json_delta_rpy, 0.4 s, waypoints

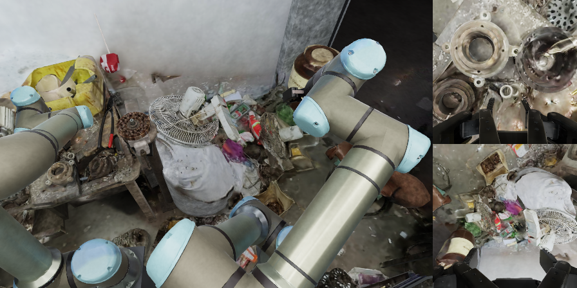R 375 -338 414, 48 2 -88, 0 100 2, 88. L 486 561 85, 6 10 -99, 54 83 12, 39. Camera -161 -45 1002, 56 -3 -83, -6 -100 0

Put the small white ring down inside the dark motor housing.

{"left": {"position": {"x": 4.0, "y": 7.5, "z": -83.4}, "rotation": {"roll": -0.1, "pitch": 0.2, "yaw": -0.1}}}
